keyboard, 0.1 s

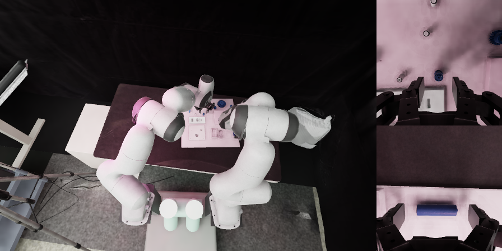R 333 1180 580, -1 100 0, 4 0 -100, 76. L 129 1152 720, 4 100 -1, 100 -4 0, 35. Camera 1209, 2 88 47, 100 -2 0

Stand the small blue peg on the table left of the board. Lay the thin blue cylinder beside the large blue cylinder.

R> w1
